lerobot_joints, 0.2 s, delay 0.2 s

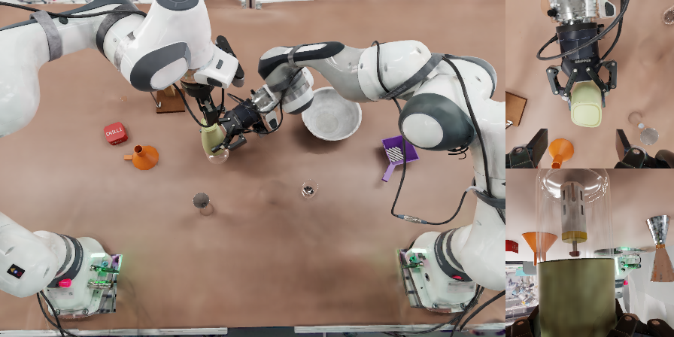R joints 32 48 17 -95 84 119 39, 332 143 136, -49 84 -22, -86 -51 0, 68. L joints -32 -4 -18 -120 -1 116 16, 340 129 305, -1 1 -100, -91 -41 0, 73. Camera -82 9 1055, 33 0 -94, -1 -100 -1
{"right_j1.pos": 31.7, "right_j2.pos": 47.8, "right_j3.pos": 17.2, "right_j4.pos": -94.6, "right_j5.pos": 83.9, "right_j6.pos": 118.9, "right_j7.pos": 39.1, "right_grip.pos": 80, "left_j1.pos": -32.3, "left_j2.pos": -3.9, "left_j3.pos": -18.3, "left_j4.pos": -120.5, "left_j5.pos": -1.2, "left_j6.pos": 116.4, "left_j7.pos": 16.2, "left_grip.pos": 86}

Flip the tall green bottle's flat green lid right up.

{"right_j1.pos": 31.7, "right_j2.pos": 47.8, "right_j3.pos": 17.2, "right_j4.pos": -94.6, "right_j5.pos": 83.9, "right_j6.pos": 118.9, "right_j7.pos": 39.1, "right_grip.pos": 33, "left_j1.pos": -32.8, "left_j2.pos": -4.3, "left_j3.pos": -18.6, "left_j4.pos": -124.9, "left_j5.pos": -1.7, "left_j6.pos": 121.0, "left_j7.pos": 19.0, "left_grip.pos": 86}
